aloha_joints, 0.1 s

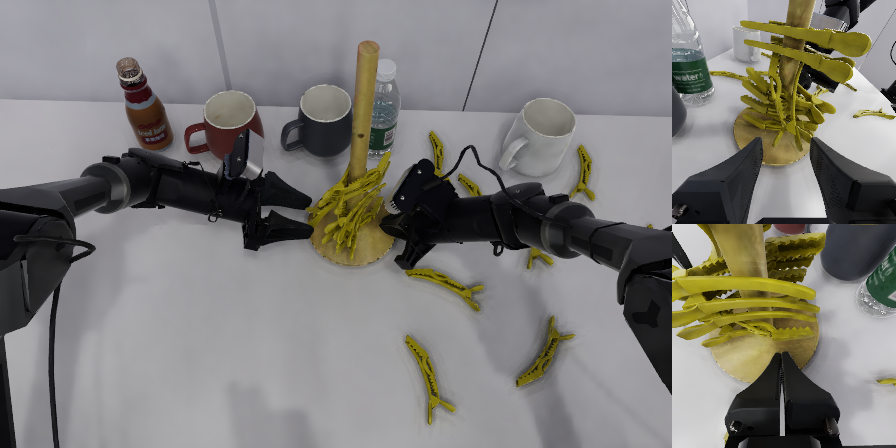R joints 14 116 -66 77 29 -114, 420 -79 23, 36 61 -71, 88 -48 3, 0. L joints -9 129 -82 -78 67 117, 412 48 54, 2 -92 -40, -98 -10 18, 49. Camera 1 4 695, 53 0 -85, 2 -100 2
[-0.154, 2.255, -1.426, -1.358, 1.161, 2.043, 0.49, 0.236, 2.022, -1.151, 1.342, 0.515, -1.983, 0.00]

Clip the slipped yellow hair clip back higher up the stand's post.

[-0.164, 2.268, -1.439, -1.359, 1.165, 2.046, 0.50, 0.228, 2.043, -1.111, 1.411, 0.510, -2.059, 0.00]
